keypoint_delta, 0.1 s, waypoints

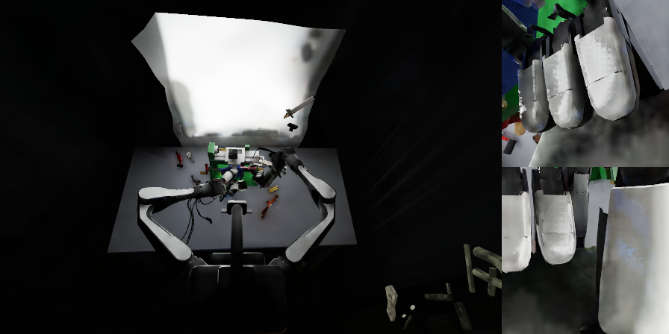R 32 1164 677, -56 43 71, 4 -84 54, 14, tips 40 93 67, 43 53 72, 26 76 4, 40 74 -8, 53 73 -26. L -52 1185 660, 1 5 100, -2 100 -5, 16, tips 37 -94 69, 36 -51 71, 20 -73 12, 33 -72 -2, 47 -71 -16. Camera 1301, 2 86 51, 100 -2 0

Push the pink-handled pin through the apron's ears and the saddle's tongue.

R501500501501489508500512493t500500500i500500500m500500500 L503501496502518497502486500t500495501i500503501
